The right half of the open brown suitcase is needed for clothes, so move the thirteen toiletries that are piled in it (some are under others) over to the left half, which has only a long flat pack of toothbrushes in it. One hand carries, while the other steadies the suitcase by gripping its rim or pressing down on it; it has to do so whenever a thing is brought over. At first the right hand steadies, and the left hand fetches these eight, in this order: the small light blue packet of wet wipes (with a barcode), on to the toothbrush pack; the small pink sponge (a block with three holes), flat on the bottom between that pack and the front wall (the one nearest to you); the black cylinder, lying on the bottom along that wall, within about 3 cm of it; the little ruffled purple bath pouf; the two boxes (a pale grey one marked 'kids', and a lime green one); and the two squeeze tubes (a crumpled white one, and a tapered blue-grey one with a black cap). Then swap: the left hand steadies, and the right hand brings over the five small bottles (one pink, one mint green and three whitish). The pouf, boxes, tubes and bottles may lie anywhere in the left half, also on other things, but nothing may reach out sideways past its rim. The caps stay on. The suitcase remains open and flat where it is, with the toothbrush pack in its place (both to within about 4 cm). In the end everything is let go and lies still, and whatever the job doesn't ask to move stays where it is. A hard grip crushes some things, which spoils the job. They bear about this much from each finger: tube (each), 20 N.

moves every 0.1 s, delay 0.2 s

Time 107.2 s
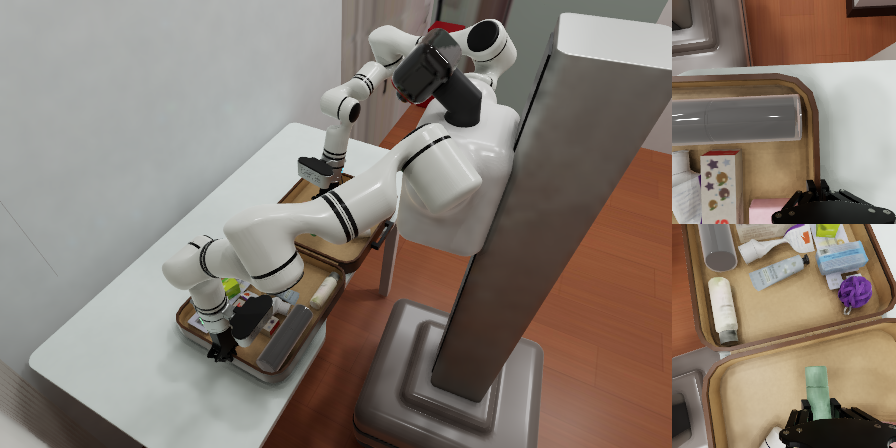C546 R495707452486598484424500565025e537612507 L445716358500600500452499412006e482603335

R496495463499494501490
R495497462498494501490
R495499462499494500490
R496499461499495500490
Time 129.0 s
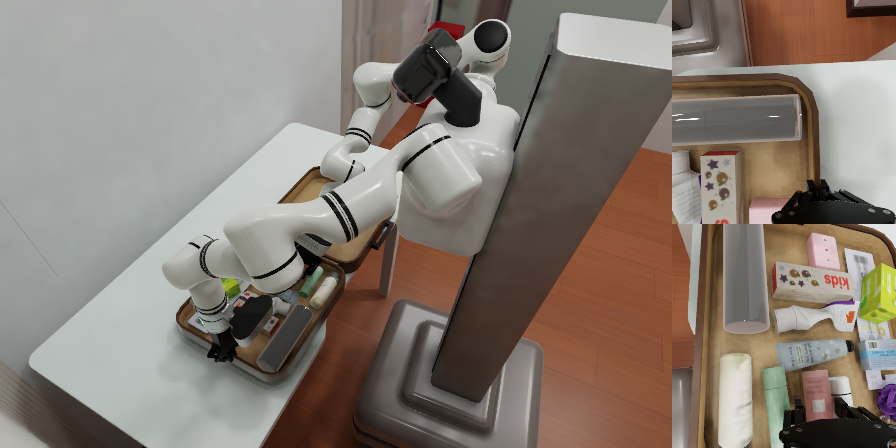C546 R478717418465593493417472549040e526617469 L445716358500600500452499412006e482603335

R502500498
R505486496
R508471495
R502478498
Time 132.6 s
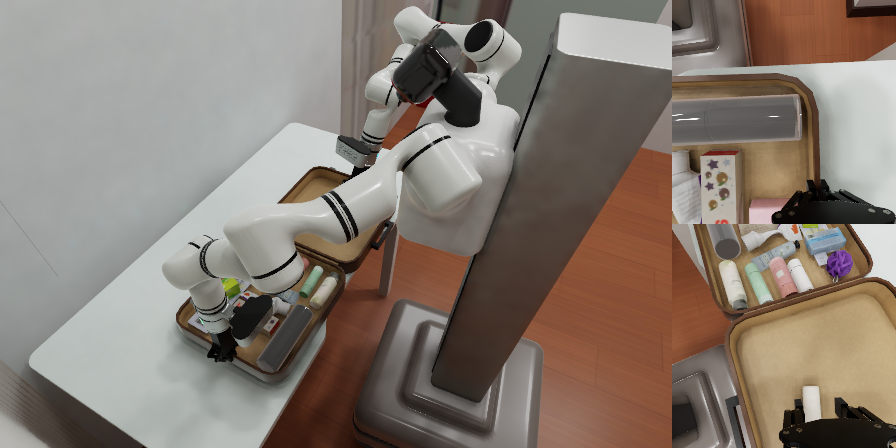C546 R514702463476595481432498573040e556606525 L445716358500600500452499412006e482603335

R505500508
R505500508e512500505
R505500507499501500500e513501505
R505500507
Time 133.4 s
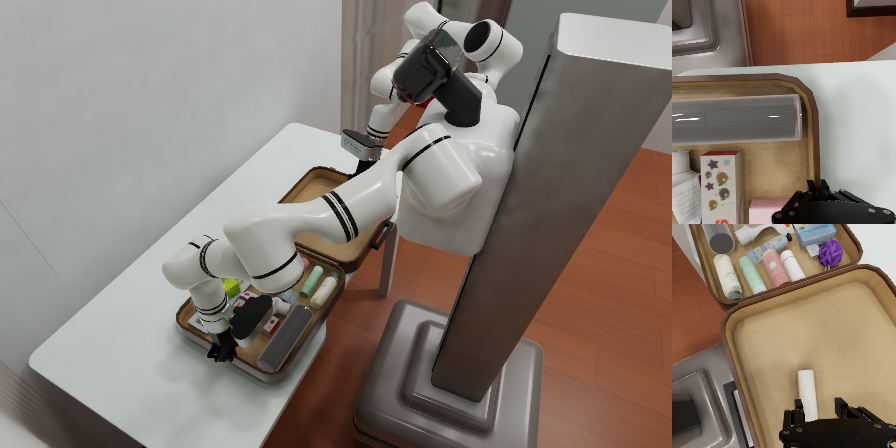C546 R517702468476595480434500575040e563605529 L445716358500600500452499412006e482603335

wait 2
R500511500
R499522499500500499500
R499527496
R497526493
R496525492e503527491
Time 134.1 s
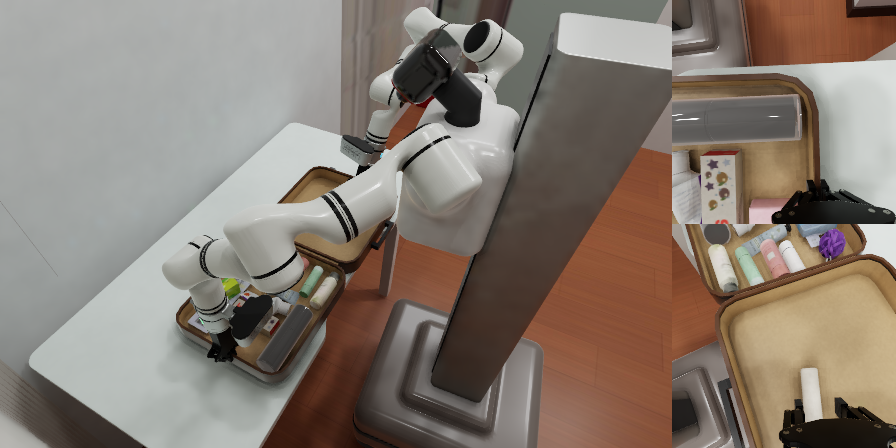C546 R517708469477595480434500575040e563609528 L445716358500600500452499412006e482603335

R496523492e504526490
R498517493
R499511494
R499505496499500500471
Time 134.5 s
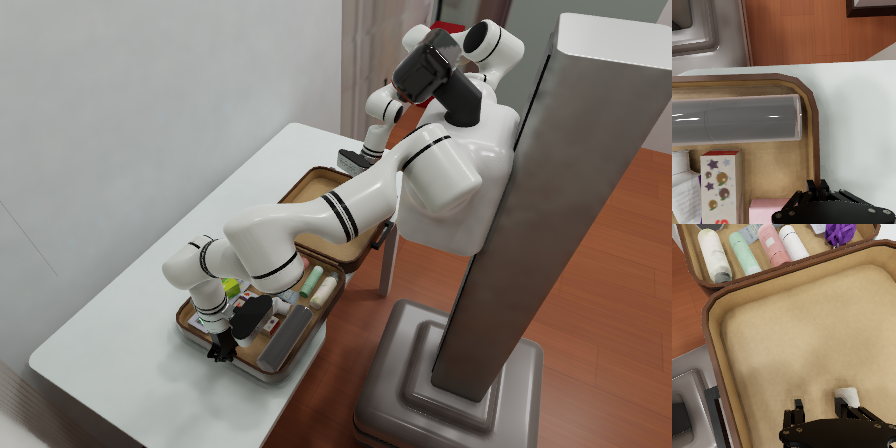C546 R515717467477595480434500575040e563617525 L445716358500600500452499412006e482603335

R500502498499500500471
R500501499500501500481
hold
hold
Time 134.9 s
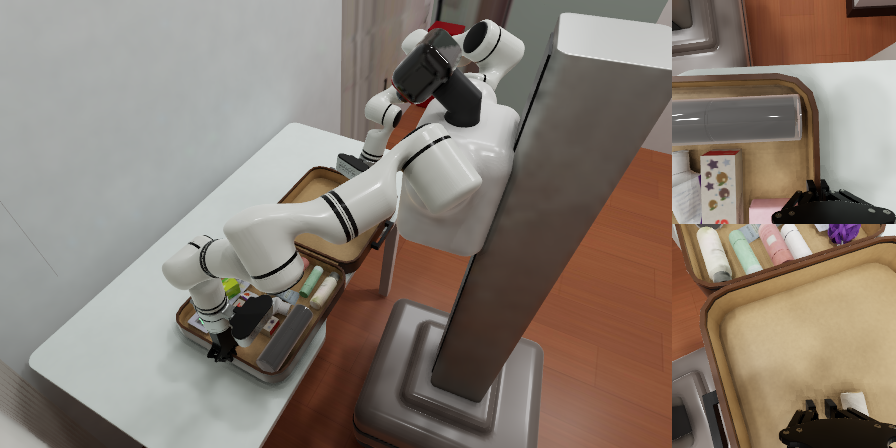C546 R515719466477595479434500575014e563619524 L445716358500600500452499412006e482603335

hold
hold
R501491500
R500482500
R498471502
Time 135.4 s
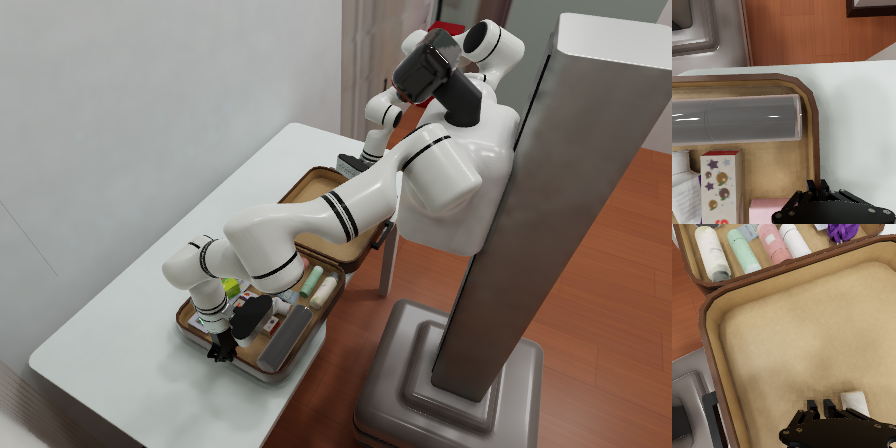C546 R515719466477595480435500576012e563620523 L445716358500600500452499412006e482603335

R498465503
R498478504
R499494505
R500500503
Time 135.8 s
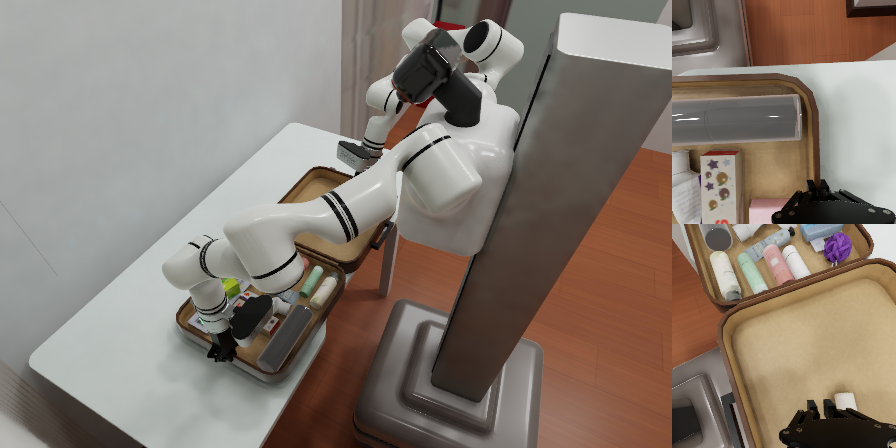C546 R515709465477595479435501576012e562614526 L445716358500600500452499412006e482603335

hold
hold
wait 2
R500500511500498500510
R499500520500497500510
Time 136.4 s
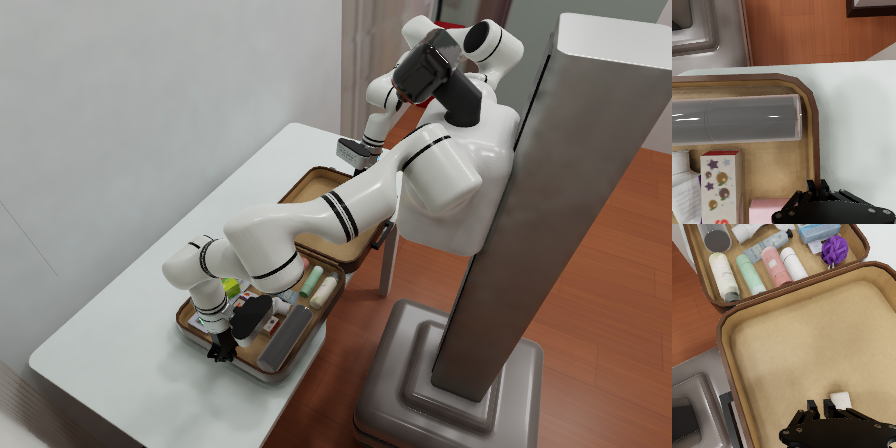C546 R515707466477595479435500576012e562612526 L445716358500600500452499412006e482603335

R497501524500499501517
R499501520500500501511
R500501516500500500507
R500500509
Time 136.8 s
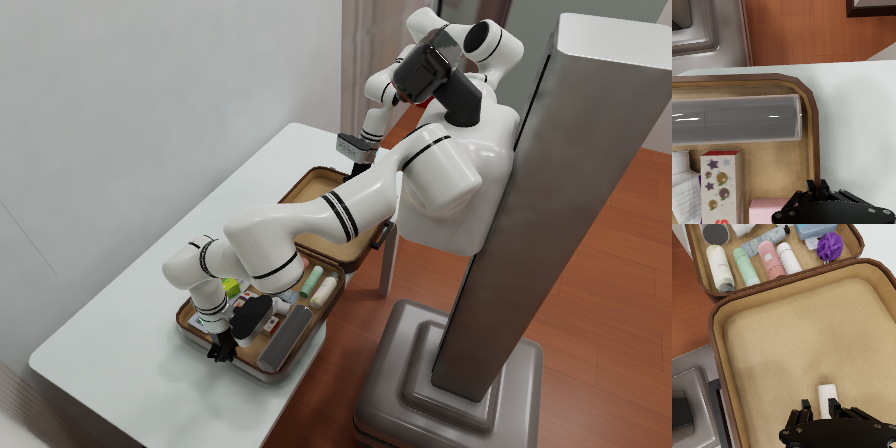C546 R515707472477595478431500573027e565608529 L445716358500600500452499412006e482603335

R499500507500500500511
R499500506499499500511
R498500509500500500507
R498499509
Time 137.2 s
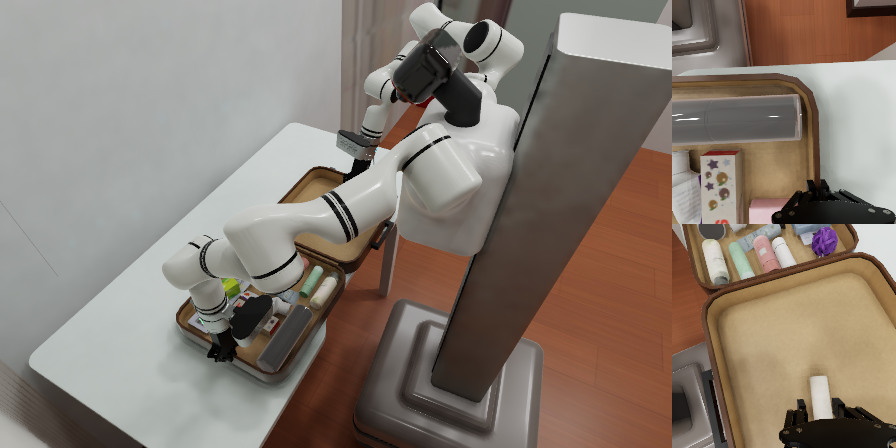C546 R515707475477595478431500572035e566606530 L445716358500600500452499412006e482603335

R499499508500499501500
R499500508
R500501505
hold
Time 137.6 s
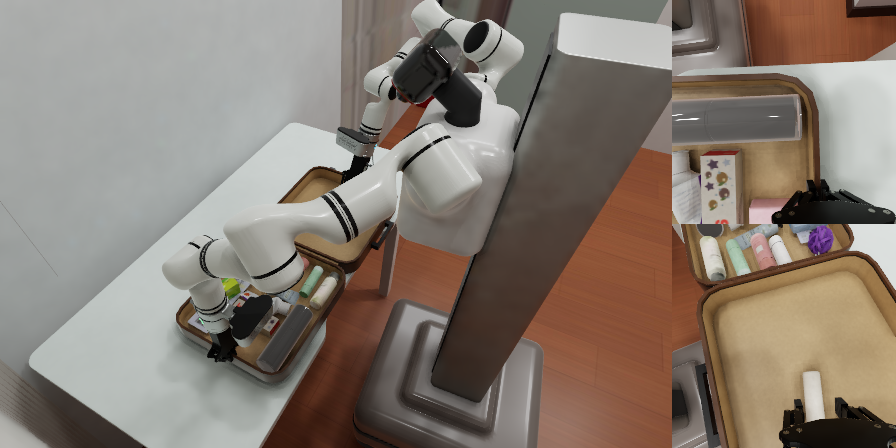C546 R514707479477595478430500571041e568604531 L445716358500600500452499412006e482603335

hold
hold
R498512499
R496523497500499499500
R496526493
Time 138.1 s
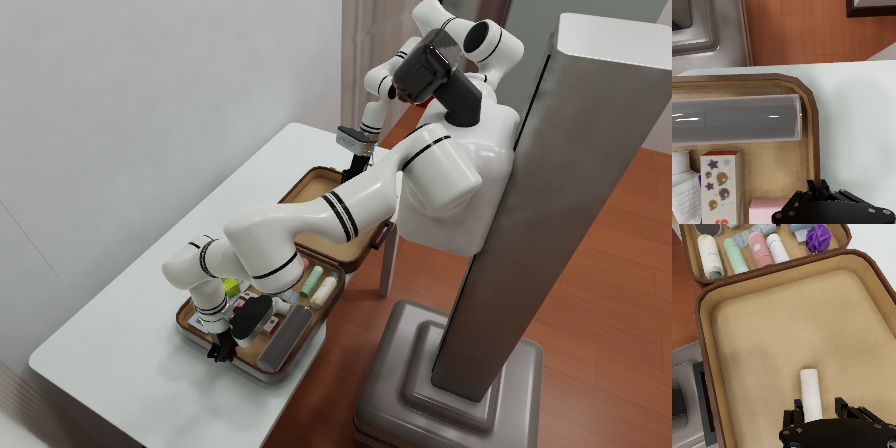C546 R514708480477595478430500572041e568604531 L445716358500600500452499412006e482603335

R494523490
R496516492
R498511494e502516495
R498505497500500500470e503511497
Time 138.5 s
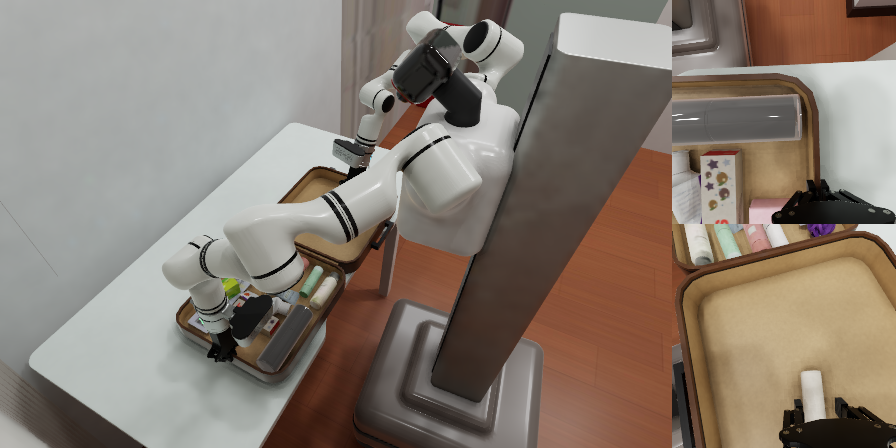C546 R512717479478595478430500571041e565610528 L445716358500600500452499412006e482603335

R501503498500501500470
R500501498500500500480
R500500498500500500487
R500500498500500500487
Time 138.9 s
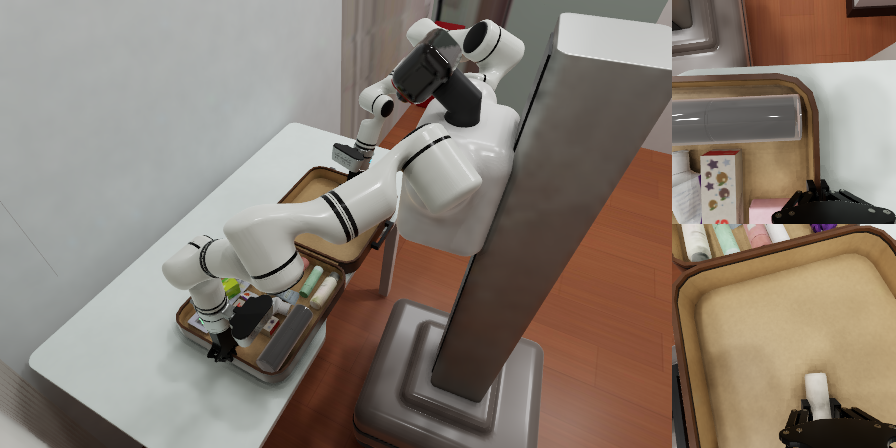C546 R512719478478595478430500571025e566614527 L445716358500600500452499412006e482603335

R499500499500499500487
R499491499
R499481499
R499471502
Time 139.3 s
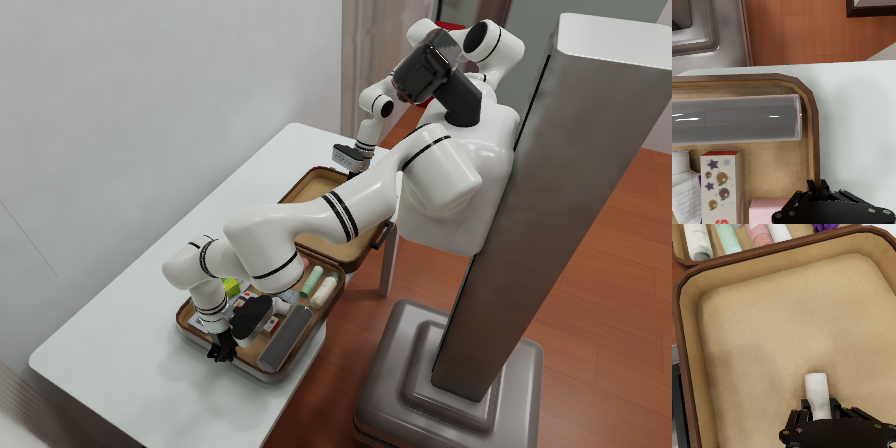C546 R512719478478595478430500571025e566613527 L445716358500600500452499412006e482603335

R500466504
R499478504
R499493504
R501500502
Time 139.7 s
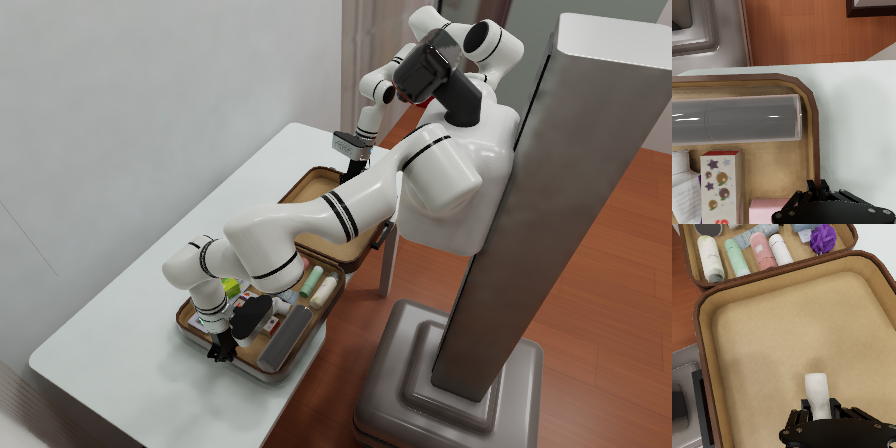C546 R512708477478595478430501571025e566607529 L445716358500600500452499412006e482603335

R500499501
hold
hold
hold
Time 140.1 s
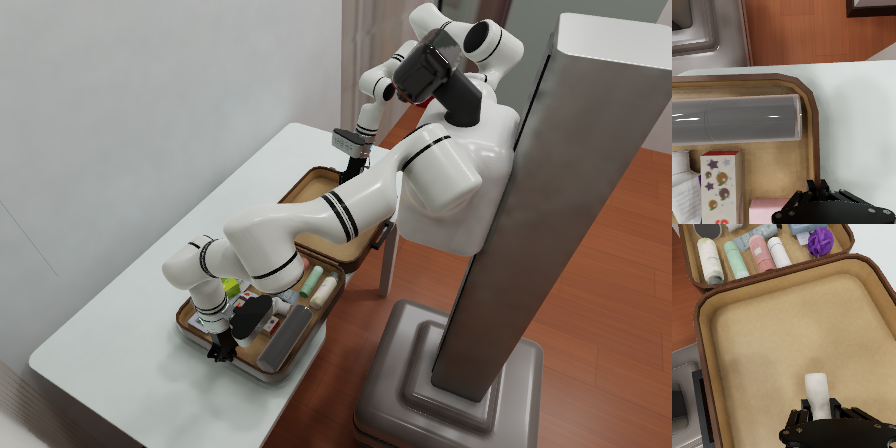C546 R512707478478595478430500571025e566606530 L445716358500600500452499412006e482603335

hold
R492492492499498502490
R483484483499496503490
R476484477499495504490
R476490474500495503490
R477495473500496502490
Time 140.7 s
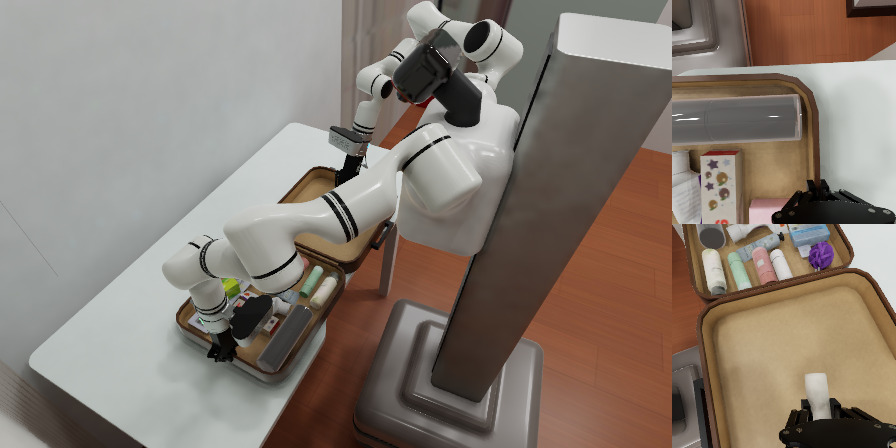C546 R509704475477595477428499569025e564605529 L445716358500600500452499412006e482603335

R475496472499496503490
R475498472499496503490
R475499472499496503490
R475499472499496503490
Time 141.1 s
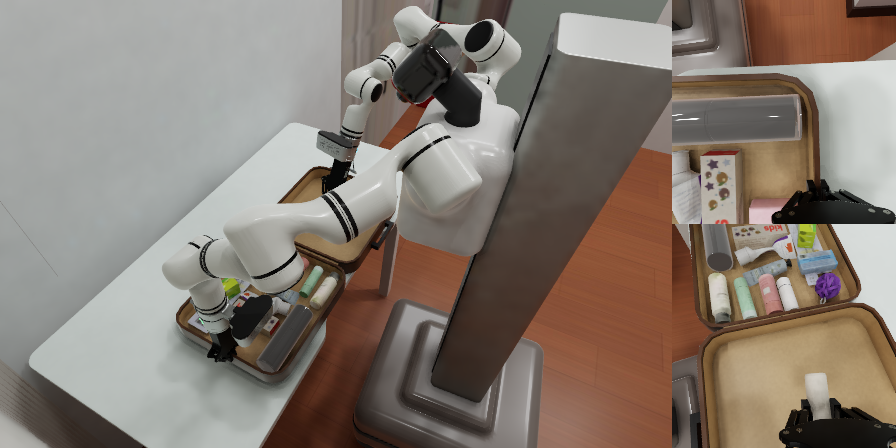C546 R498702464475594476424496565025e553607524 L445716358500600500452499412006e482603335

R475499472500496503490
R475499471500496503490
R476499471499496502490
R476499471499496502490
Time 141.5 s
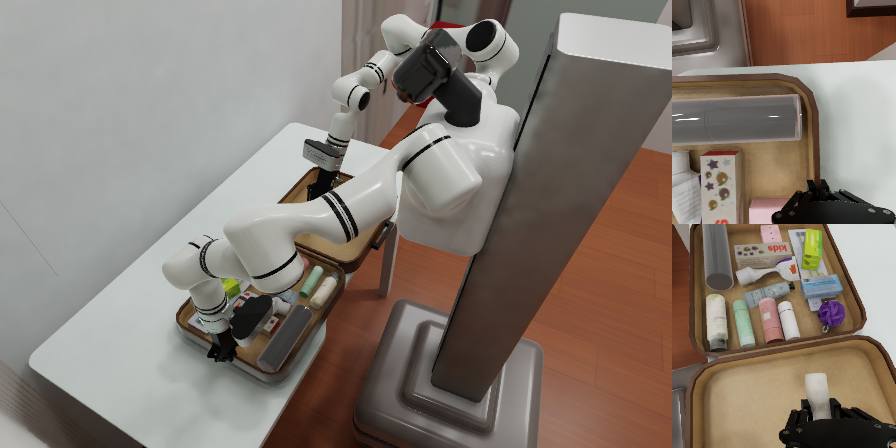C546 R488701455472593474421493561025e544609516 L445716358500600500452499412006e482603335

R476499470499496503490
R476499469499496503490
R477500470499497502490
R477500470498496502490
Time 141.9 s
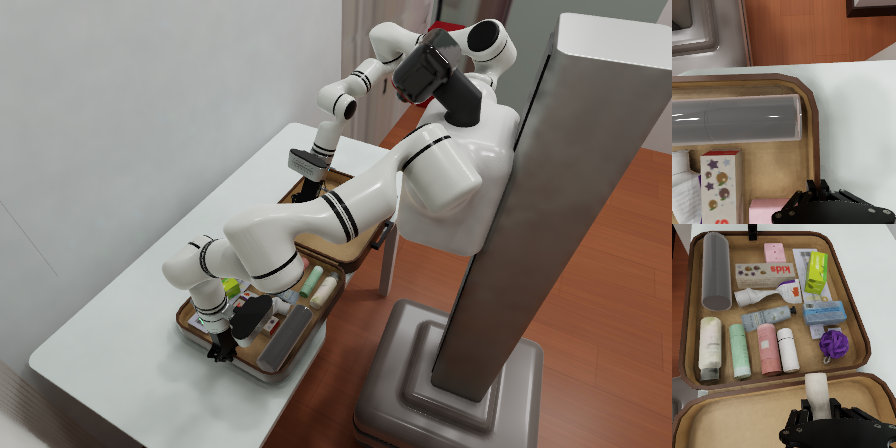C546 R479701445470592473418491557025e537611507 L445716358500600500452499412006e482603335

R477501470498496502490
R478506472499496503490
R480510471499494504490
R488519479499496502490
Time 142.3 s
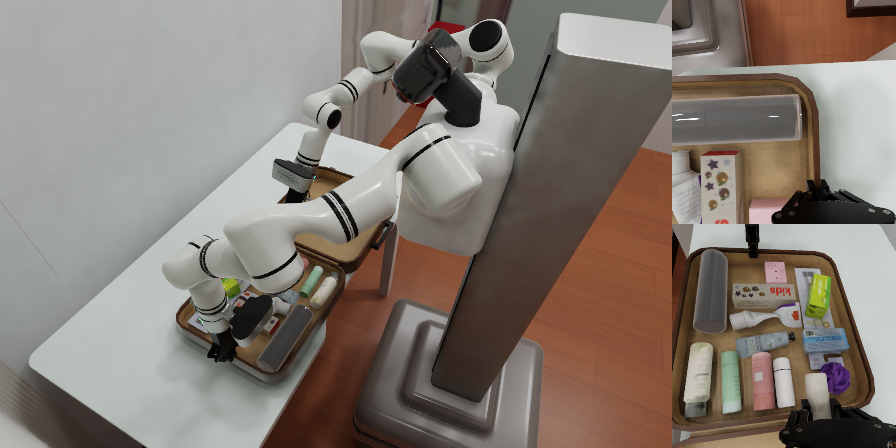C546 R470702436469591471416489554025e531612498 L445716358500600500452499412006e482603335

R494526488
R499529494
R501527496
R502518497
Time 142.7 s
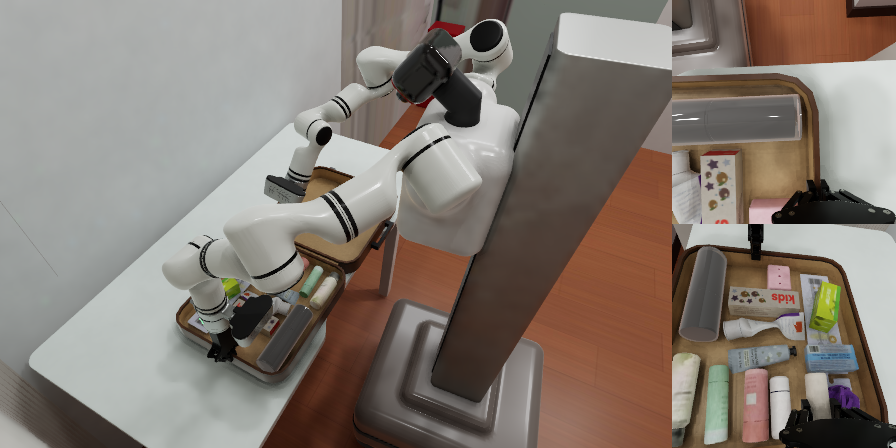C546 R463710430467589469414485549025e529617488 L445716358500600500452499412006e482603335

R502511497
R501509498
R501506498499500500514
R501502497499500500510
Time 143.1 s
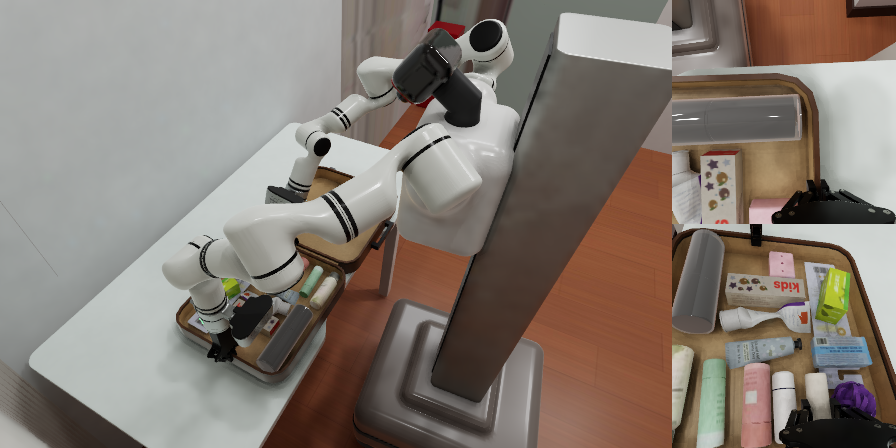C546 R463716430468589469414486549025e530621485 L445716358500600500452499412006e482603335

R500500498499500500506
hold
hold
hold
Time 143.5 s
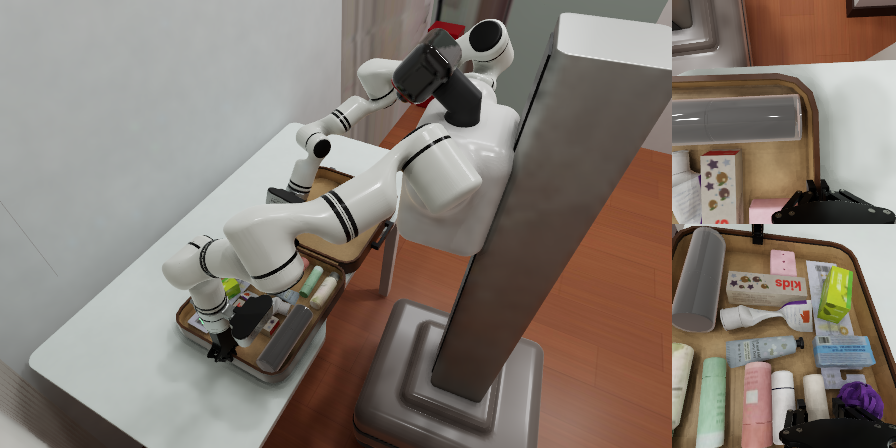C546 R463717429468589469414486549035e531622484 L445716358500600500452499412006e482603335

R502487498
R503473497
R500480502e494482510
R497494506e496489504
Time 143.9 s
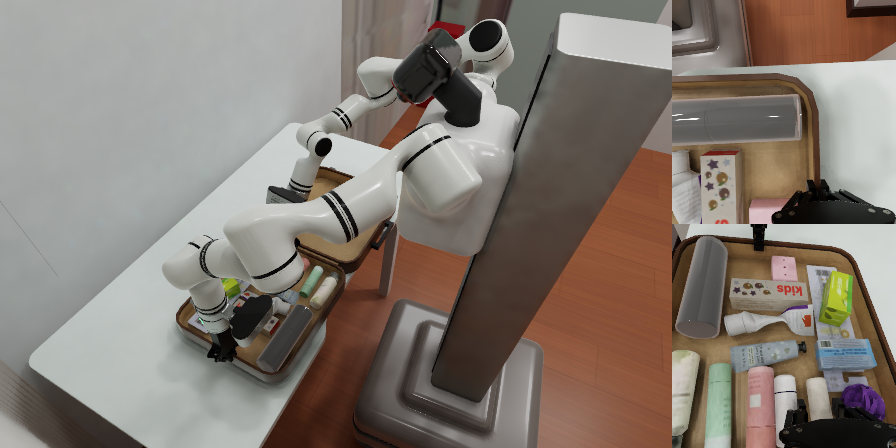C546 R464714427468589467414488550034e530621486 L445716358500600500452499412006e482603335

R498499503
R498498501
hold
hold
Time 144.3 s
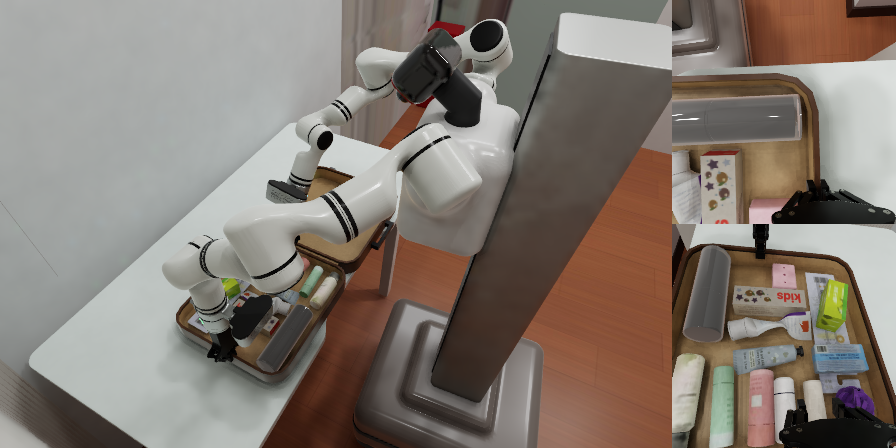C546 R464711428468589468414487549034e529617488 L445716358500600500452499412006e482603335

hold
hold
R504489508 L500500500500500500524
R508478515 L500500500500500500524
R508473524 L500486500500500500520
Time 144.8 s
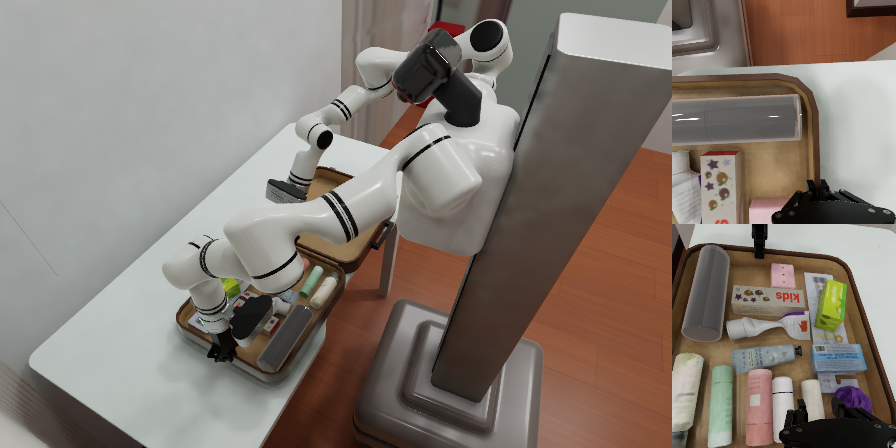C546 R464711428468589468414486549034e529617488 L445716358500600500452499412006e482603335

R508473526 L500471499
R508473525 L496458496
R507472524 L493455492
R508472523 L493454490
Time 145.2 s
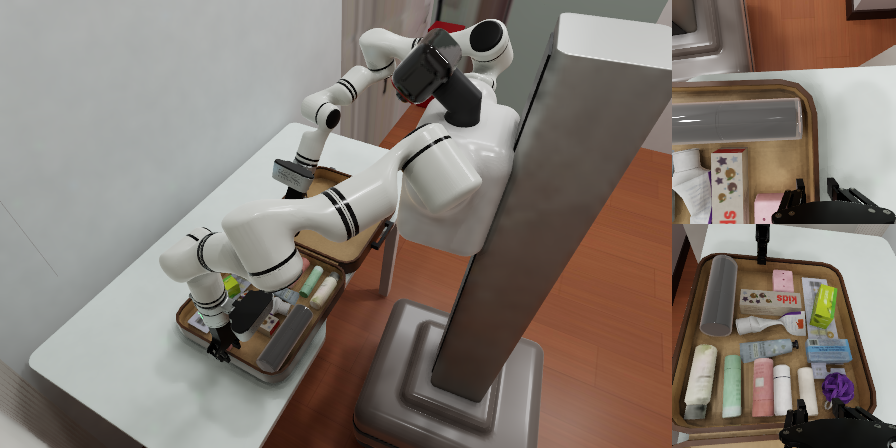C546 R469701434468589467413487548034e530610498 L446712359500600500452500412029e482599333

R508472523 L494454490
R504484515 L495471494
R500495508 L497489497
hold
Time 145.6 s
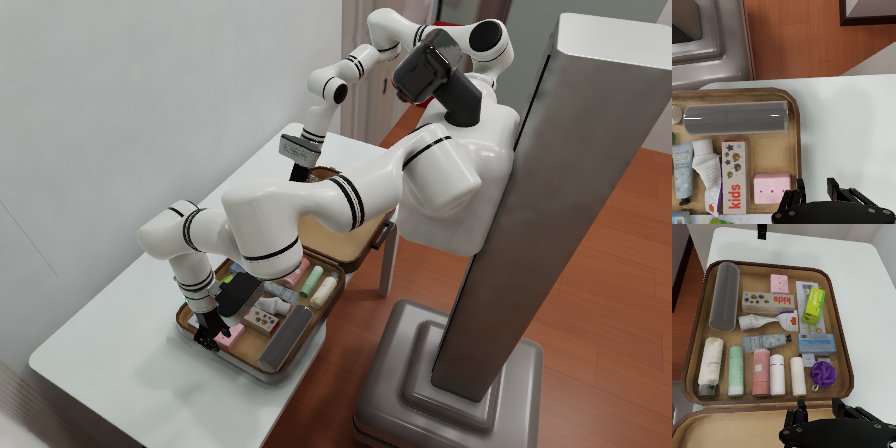C546 R472689443468589468414486548034e534602508 L444693355500600500452500412029e483587329

hold
hold
hold
hold
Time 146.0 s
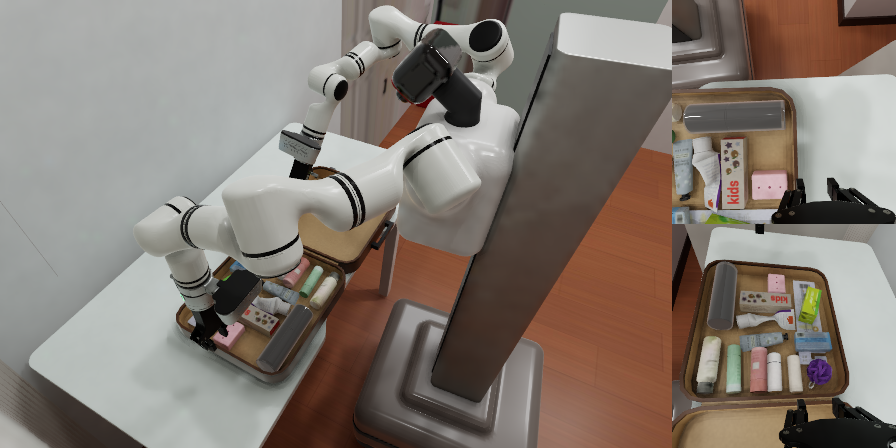C546 R472688444468589468414486549034e535601509 L443692355500600500452499412029e484586329

hold
hold
hold
hold
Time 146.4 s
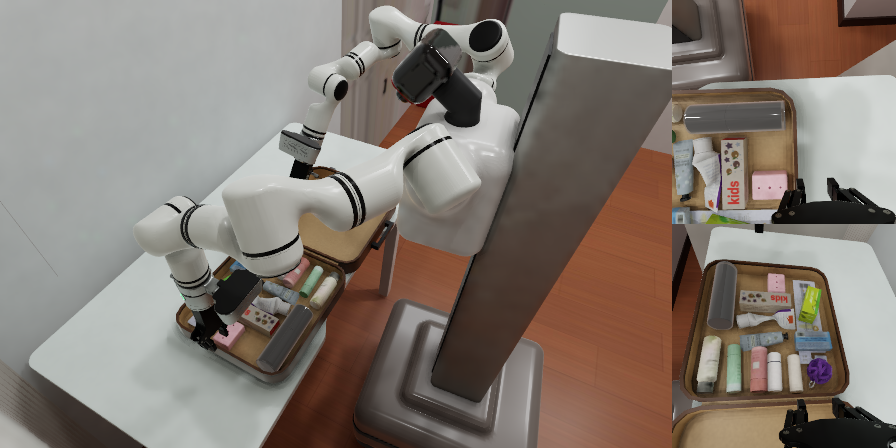C546 R472688444468589468414486549034e535602509 L443692355500600499452499412029e484586329

hold
hold
hold
hold
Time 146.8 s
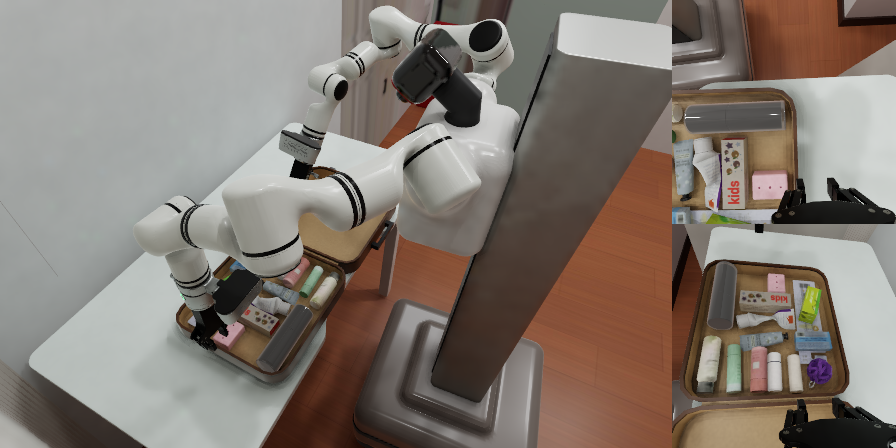C546 R472688444468589468414486549034e535602509 L443692355500600500452499412029e484586329

done
